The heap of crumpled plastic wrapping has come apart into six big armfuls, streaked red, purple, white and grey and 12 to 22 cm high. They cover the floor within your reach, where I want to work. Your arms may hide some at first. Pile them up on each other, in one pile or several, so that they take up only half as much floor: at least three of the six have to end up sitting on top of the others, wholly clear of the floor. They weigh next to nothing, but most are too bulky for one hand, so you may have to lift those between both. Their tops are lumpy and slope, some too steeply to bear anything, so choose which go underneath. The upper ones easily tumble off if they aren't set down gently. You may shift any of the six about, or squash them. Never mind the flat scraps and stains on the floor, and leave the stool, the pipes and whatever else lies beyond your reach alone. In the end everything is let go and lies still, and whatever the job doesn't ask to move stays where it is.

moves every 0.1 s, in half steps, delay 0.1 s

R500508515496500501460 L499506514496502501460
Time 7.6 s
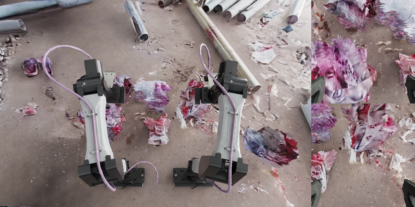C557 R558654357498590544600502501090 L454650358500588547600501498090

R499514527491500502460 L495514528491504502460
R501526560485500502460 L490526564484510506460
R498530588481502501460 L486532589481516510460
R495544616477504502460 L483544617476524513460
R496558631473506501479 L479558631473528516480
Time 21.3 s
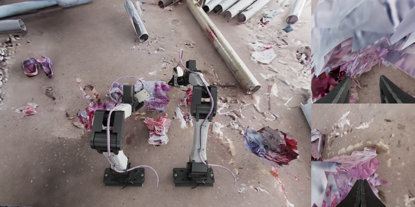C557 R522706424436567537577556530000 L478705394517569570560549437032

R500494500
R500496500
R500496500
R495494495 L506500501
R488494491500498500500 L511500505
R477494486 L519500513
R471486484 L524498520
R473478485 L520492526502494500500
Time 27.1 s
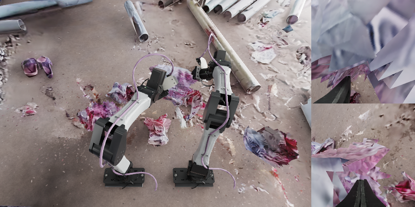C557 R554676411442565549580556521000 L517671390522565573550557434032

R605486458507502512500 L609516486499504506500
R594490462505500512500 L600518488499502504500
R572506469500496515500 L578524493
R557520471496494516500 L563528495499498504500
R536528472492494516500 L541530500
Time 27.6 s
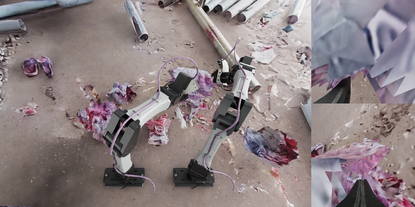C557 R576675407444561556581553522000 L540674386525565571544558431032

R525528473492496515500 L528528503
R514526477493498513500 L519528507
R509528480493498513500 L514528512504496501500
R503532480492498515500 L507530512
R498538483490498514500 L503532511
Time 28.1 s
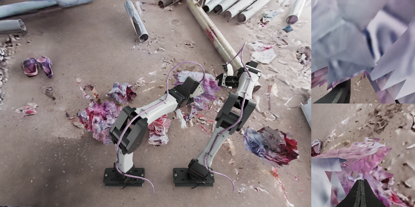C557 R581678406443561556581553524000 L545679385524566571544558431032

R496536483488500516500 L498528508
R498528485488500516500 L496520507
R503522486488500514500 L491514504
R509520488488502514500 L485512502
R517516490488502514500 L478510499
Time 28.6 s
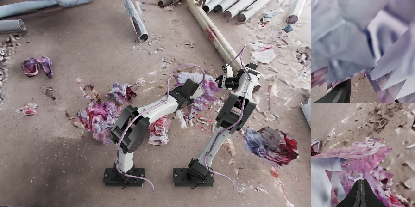C557 R581681406442560555580555526000 L545682385524566571544558432032

R525512492489502512500 L468508494
R533512494489502510500 L457506489
R542514496490504506500 L448506485
R545514493491506502500 L447506489498496508500
R546514491494508499500 L448512493495494511500
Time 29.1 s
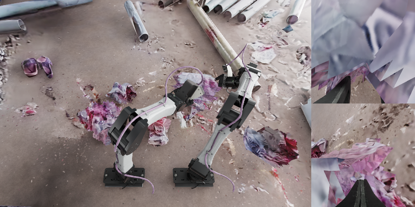C557 R581681407436557551575561526000 L545680384530561573546558432032

R546514491495508495500 L445522497494492515500
R545516493496508493500 L445528497494492517500
R545516493496508493500 L443528498494490517500
R545518493496508493500 L443528498494490517500
R542516496498508493500 L450526496494492517500
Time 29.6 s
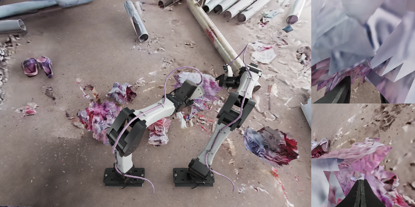C557 R581681406435557550574563525000 L545680384531561573546557432032

R537514499500506492500 L457522497494492515500
R528510503501504490500 L468520494493494513500
R517506504501502490500 L477520494493496513500
R509506504500500492500 L483518496496496509500
R505504503 L488510497497498505500
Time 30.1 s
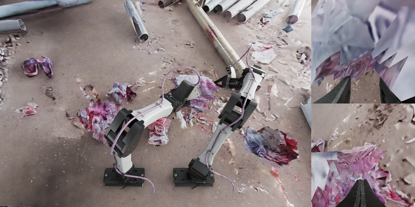C557 R586682406438558552576561522000 L540681383526564572544558432032

R503504503 L494506500
hold
L501496502
L504496501
L504496501
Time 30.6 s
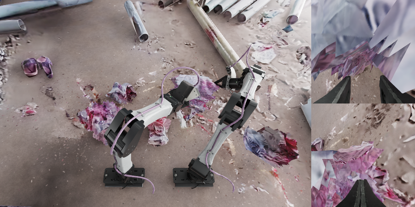C557 R586683406438560552577560522000 L539683383525566571544558431032

L504496501
L504496501
L504496501
L504498501
L504496501
L504496501
R512490495 L497488489
R524482487 L491478479
R529454474511502499500 L468476457501502504500
R532432456518504501500 L443482440497504512500
R503394433540504496500 L411512420494512525500
R470348416563502487500 L392536413489518536500
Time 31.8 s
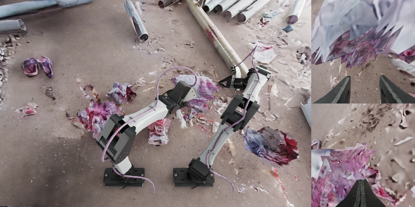C557 R594680402441557557578558523000 L532676376525564572542560432032

R420336399577492480500 L381558406483522541500
R398340404587484473500 L383564409480524540500
R375394409577472474500 L394562412479526534500
R364446410561466478500 L406558414479526528500
R359486411550464473500 L409556417479522526500
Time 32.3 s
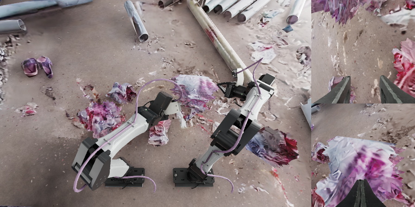C557 R574658380442539571581534547000 L508682360518573566523562425032

R349502404546462466500 L411556420481518528500
R356524400545464454500 L405564420482512532500
R366542400547466444500 L398572421483508535500
R389586418532470446500 L408582423482506524500
R407620435515474450500 L422586427482508514500
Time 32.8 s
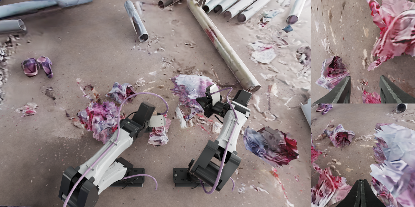C557 R544666359435538565571501571000 L488690347509578562511561422032

R424646456491476463500 L458582438481512493500
R434658467474480473500 L491578444479516476500
R442658469464482479500 L521572458483520463500
R446658468459486483500 L539568467487524453500
R455644472464492487500 L549566479492522457500
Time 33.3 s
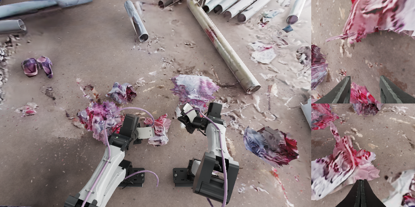C557 R527697349430558542555506583000 L481703337519580556517554417032

R465628477472496487500 L552564490497522462500
R478602490486502490500 L548562500501518471500
R485582502498504493500 L540562506503514480500
R491560510503506495500 L529550509503510486500
R493544513507506498500 L524538510505508489500
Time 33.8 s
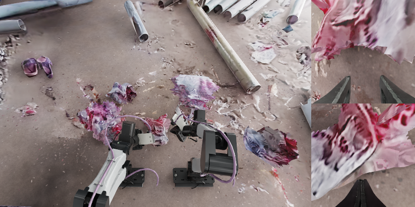C557 R521719344432567528552517584000 L486718336533579552518548414032

R495522511509506498500 L520516511507506489500
R499508506506504500500 L517506506504504491500
L515502500502504492500
R497502495 L514506493498504493500
R498502493 L513510489496504493500
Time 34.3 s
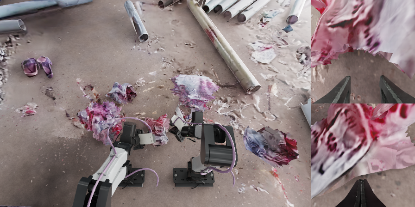C557 R521721346433567532553513584000 L487719338534576555518552416032

R498504493 L512512486493504494500
R498504491 L507510487493504494500
R498502491 L506506491495502497500
R499500496 L504504493
L501504496
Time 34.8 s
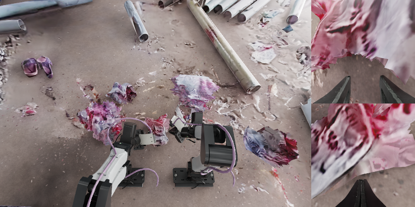C557 R521722345433567532553514583000 L488719337537576554519550416032

L499504496
L499504498
hold
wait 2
R492500498 L506500500
R484498496 L512502501
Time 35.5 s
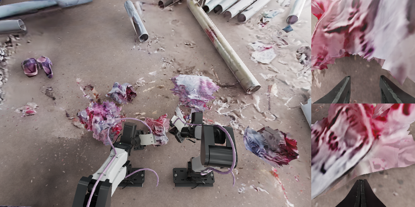C557 R521722345433567532553514583000 L489719337538576553519550415032

R474498496 L521502505
R470496497 L526500513
R473498499 L524496518506492501500
R479498503 L518490525508490502500
R486498505 L512486526511492499500
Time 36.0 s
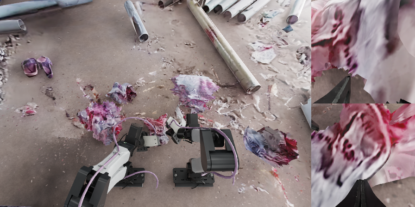C557 R516722344434568532553513584000 L493723335537580548516545412032

R487496501 L510480525511496497500
R490484499 L511466523512498495500
R490472498 L511454521511500497500
R491444496 L511424521511500497500
R491420496497496503500 L511398521509502496500
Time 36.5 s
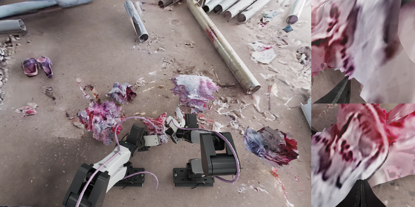C557 R515719344435568535555511583000 L493721335535579550518546413032

R491400496495496505500 L510378519509502496500
R490396489491494504500 L510376511505502497500
R489414477484494506500 L508394500
R489430470482494506500 L507408496
R489452468482494506500 L507432496
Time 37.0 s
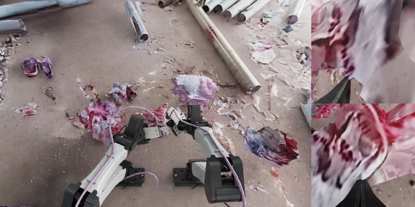C557 R516699348436566538556506583000 L494700339535578553520549415032

R488462472484494506500 L507444498
R489474479488494505500 L508460500503504497500
R487482484490494506500 L510466502505504495500
R488486489494494507500 L511470505507504496500
R489486493496494507500 L512468509508504494500
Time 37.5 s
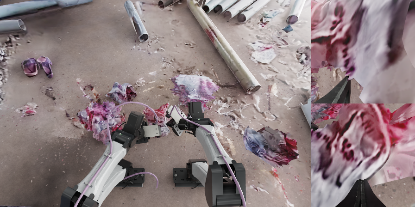C557 R515696345436569534556511582000 L493697337534580550519546413032

R488484497499494506500 L512466511510504494500
R488482499500494506500 L511466513510504494500
R490484499500496506500 L511468513510504494500
R491492496499496506500 L510476511510504494500
R489496493497496505500 L510482509507504496500
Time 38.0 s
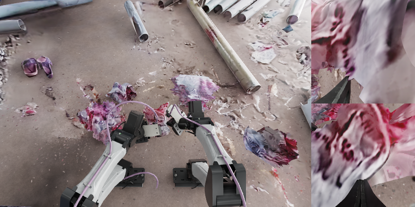C557 R515694345436569535556511582000 L493695337534579551519547414032

R490498491497496505500 L510486509507504496500
R492498492497496505500 L510488509505504495500
R492500492497496505500 L508490508505504495500
R492500492497496505500 L509490506505502495500
R492498492497496505500 L511490507503502495500
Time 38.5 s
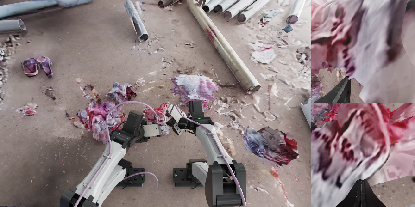C557 R515694345435568534555511583000 L493695337534579551518548414032

R494498492497496503500 L511490505503502495500
R494498492 L511490505503502495500
R493498494 L511490507503502495500
R493498494 L511490505503502495500
R493498494 L511490505503502495500
R493498494 L511490505503502495500
R493498494 L511490505503502495500
R493498494 L511490505503502495500
R493498494 L511490505503502495500
R493498494 L511490505503502495500
R497486497 L513478507503502495500
R499474498 L516466510503502495500
R506446501 L523438514503502495500
R512428503 L527418515
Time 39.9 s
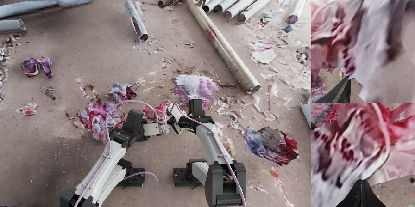C557 R516690347436568535556510582000 L494690339535577553519550415032

R518404502495498505500 L532396518501504496500
R519392499493498504500 L532388518
R522386495490498506500 L534388521492506500500
R525388492486500505500 L534394521489506503500
R534400496482504506500 L545406528487510503500
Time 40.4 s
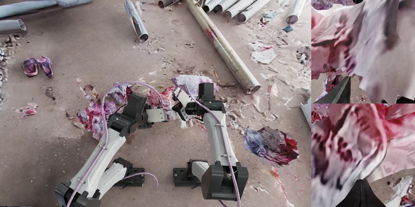C557 R522664355437565541559506580000 L501662346539574555517553417032

R546412499480508505500 L553418534486516505500
R562436509478512507500 L572448549484522506500
R576456519478516507500 L586468561484524506500
R586488528478516505500 L599500572484526506500
R590508535480516505500 L604522578484526506500
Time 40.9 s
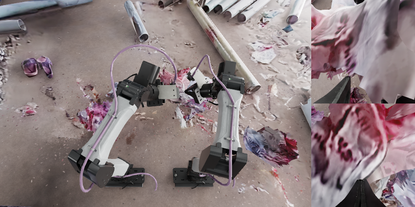C557 R538648366441566547569511572000 L516645360545576547506551414032

R592522538483516504500 L606540578486524507500
R591528541484514504500 L608546579486522507500
R586530542487512503500 L604552570488518507500
R580532541489510501500 L599554564488518505500
R566532531491506502500 L585560546488514505500
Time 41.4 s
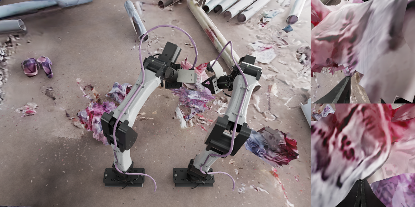C557 R560653379445567550577516562000 L536648379549577540494549413032

R556532524491504502500 L576562534486512507500
R539530516492502500500 L560564515486510507500
R531530510494500500500 L549566504484508506500
R518532502494498500500 L537572493483506508500
R516532502 L533572490486506507500
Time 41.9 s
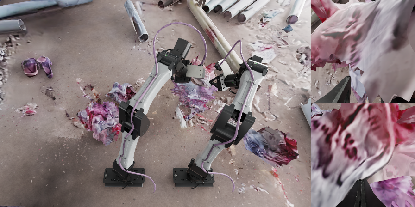C557 R569659385446567550578519559000 L546653388551577538490549413032

R511534499 L530574487486504507500
R507536498 L526576486486504507500
R506532493 L519570482486504507500
R504522491 L516556479486504507500
R509516490 L507544479488504505500
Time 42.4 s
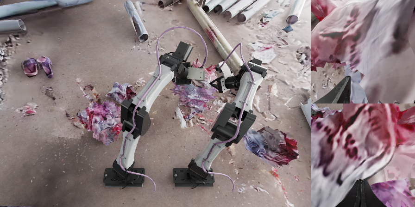C557 R570662386446567551578519559000 L547659389551578537490548413032

R515516489 L501536478488504505500
R521518489494500499500 L493536480488504505500
R528518486492500498500 L481532479488502507500
R536518486493500496500 L468528482488500507500
R545516485493502494500 L457524483489498510500
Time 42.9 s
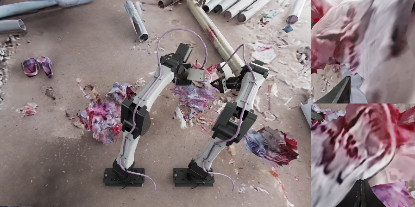C557 R572662386443564551577521561000 L549660389554577534488547413032

R541520484492502490500 L455522482489496510500
R539522485491504487500 L457524483490496514500
R536524488491504485500 L457532483488492516500
R537524491491504485500 L458536485487492517500
R537526491491506485500 L458538485487490517500
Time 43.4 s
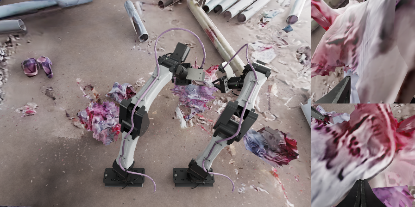C557 R572661385440563550575522563000 L549658388558575533487549414032

R537526491491506485500 L458538485487490519500
R535526490491506485500 L460534486487490517500
R529524493491504485500 L466526489490492516500
R520522495493502486500 L473520491493494513500
R513516497495502488500 L483514494496496509500
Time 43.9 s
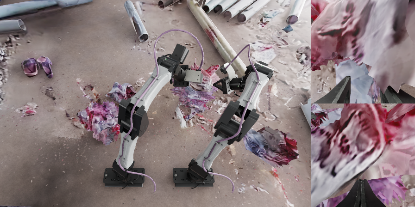C557 R575663384443566549577521560000 L544662387552579532487544411032

R509508498498502493500 L493508494
R504504499 L499504498
hold
L504498499
L504498499
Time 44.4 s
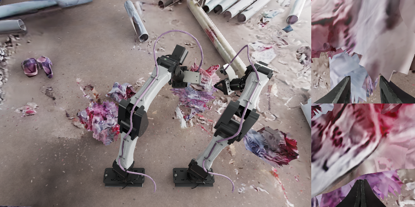C557 R576665384446568549578519560000 L543663387549581532487543411032

L504498499
R498496500
R498494500
R498494500
R498494500
R498494500
R508486492 L492488498
R518476484 L483476494
R517456475510494494500 L455468481496500499500
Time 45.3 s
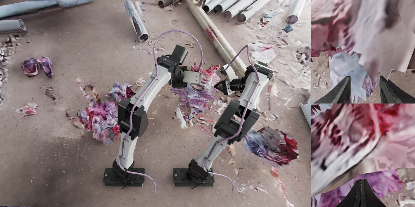C557 R578664383446568549579520559000 L543662386549581532487543411032

R509440471519488488500 L429464472492498500500
R469426469534476478532 L391478450482496498468
R435408465550466467532 L369498430473496499468
R405396462562458460521 L360520409466494498489
R391398466569452455500 L364524400464494495500
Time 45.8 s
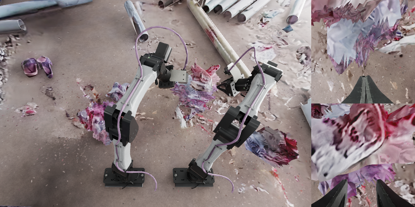C557 R574651376451566556573497568032 L520657379548583529494536407000

R384422477564448458500 L371528391467490492500
R385442483559448461500 L376526388469486490500
R378466494550446467500 L377524389476480490500
R372478501543444470500 L378522395480474489500
R362494508529442474500 L375526400484464492500
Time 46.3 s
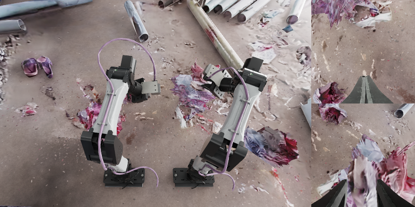C557 R548640369444558560542458580032 L490661359546585527513523404000

R358510514520444478500 L373528406485458492500
R360534516507450479500 L371528414486446488500
R366552518501454480500 L370528420487436484500
R375568522497460481500 L369526424492426475500
R382584526493464480500 L372524427496420468500
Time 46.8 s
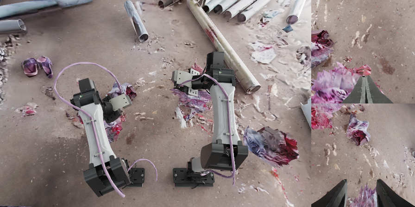C557 R516644368430561538504451587032 L457665343531585543558519421000

R386596527495468480500 L377520430506416460500
R386598527496468483500 L385516434517416457500
R381602530502468490500 L394516445532426456500
R371602536505466495500 L400518456541436461500
R363604536511462507500 L411530484550460467500
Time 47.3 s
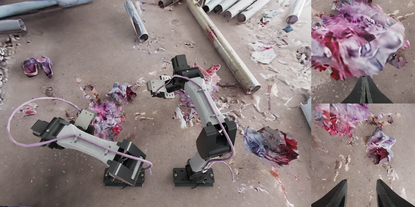C557 R491664368429569514477457587032 L428670327511575565596508475000

R356600538515460514500 L418540506553478476500
R358598530516458525500 L436552531555498487500
R356594524517456531500 L447562546555506495500
R377588514517462531500 L464566551545510501500
R397586507515468529500 L473568549538508503500
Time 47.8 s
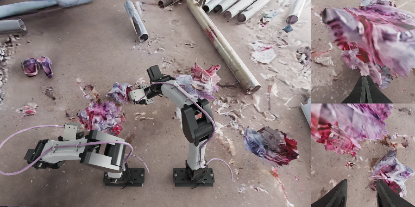C557 R466686371421561497461453579032 L416684329513554583599500484000

R427574502515478522500 L483560543528506505500
R443564504515486516500 L490556539522504503500
R458550504512490511500 L493542529516500500500
R466540504508492508500 L494534523513500497500
R475528502504494507500 L494518517510498494500
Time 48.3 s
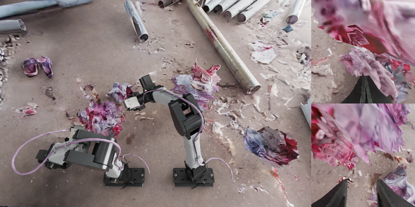C557 R458698372417555494458445573032 L415696334513547587598508481000

R482522498503496505500 L497508512508500492500
R485518494 L502502509507500489500
R485518494 L506502508507500487500
R485516494 L509502506506500485500
R485516494 L511502507506500485500
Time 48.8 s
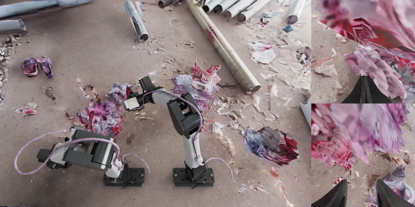C557 R457699372416554495459443571032 L414696335511546588598511482000

R489516493 L511502505505502487500
R495512497 L509500504503502488500
R498504500 L508500502502500492500
L504498501
hold
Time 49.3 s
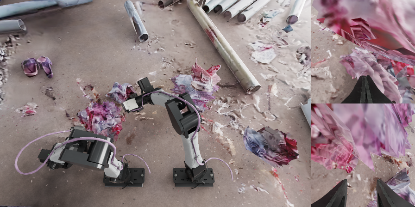C557 R455701371416554493458444571032 L415697336514543589598505482000

hold
hold
R495500495 L505500503
R490500491 L511500507
R480500483 L521500516
R475500477 L521498522
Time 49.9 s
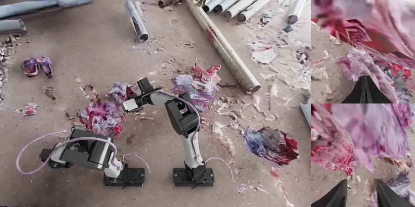C557 R454701370416553493458444571032 L417697337516543589598502482000

R476498480 L515498522500498506500
R480494489 L508498518500498506500
R485492492 L501500513500498506500
R488492489 L500502508
R491492487 L501502504
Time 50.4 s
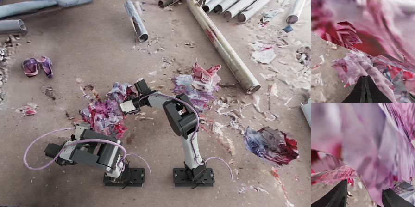C557 R451701369416553494459444572032 L420697340514543589598504483000

R491492485 L501502502
R491492485 L503502503
R491492485 L503502503
R493492486 L504502501
R495492486 L504502501
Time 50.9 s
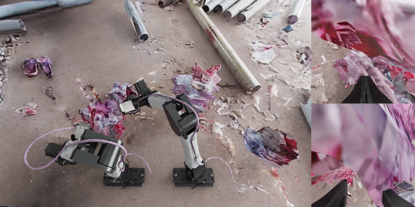C557 R451702369416554495459444572032 L419697340513543589598506483000

R495492488 L504502501
R495492488 L504502501
R494492490 L506500501
R496492491 L506500501
R496492491 L506500501
R496492491 L506500501
R496492491 L506500501
R496492491 L504500501
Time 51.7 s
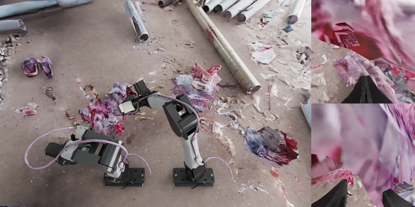C557 R451702368417555496459444572032 L419697340513544589598507483000

R496494493 L504500501
R496494493 L504500501
R496494493 L504500501
R496494493 L504500501
R495494495 L504500501
R495494495 L504500501
R495494495 L504498501
R495494495 L504498501
R495494495 L504498501
R495494495 L504500501
R492494492 L507500504
R488494489 L511500507
R488494489 L509498506
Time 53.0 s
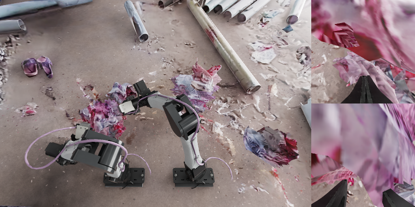C557 R451701368417555496459444572032 L419697340512544589598507483000

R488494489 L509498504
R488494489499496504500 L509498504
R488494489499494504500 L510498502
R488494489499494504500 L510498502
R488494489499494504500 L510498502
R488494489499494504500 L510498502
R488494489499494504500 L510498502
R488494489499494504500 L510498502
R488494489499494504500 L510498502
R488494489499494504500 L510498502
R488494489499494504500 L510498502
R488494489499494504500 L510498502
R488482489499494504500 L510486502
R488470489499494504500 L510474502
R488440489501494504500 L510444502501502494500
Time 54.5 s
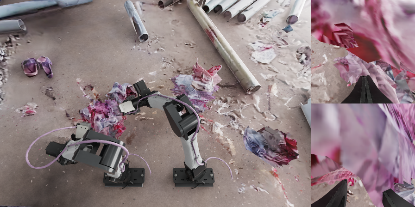C557 R452701368417556496459445573032 L419697340511545589598508483000

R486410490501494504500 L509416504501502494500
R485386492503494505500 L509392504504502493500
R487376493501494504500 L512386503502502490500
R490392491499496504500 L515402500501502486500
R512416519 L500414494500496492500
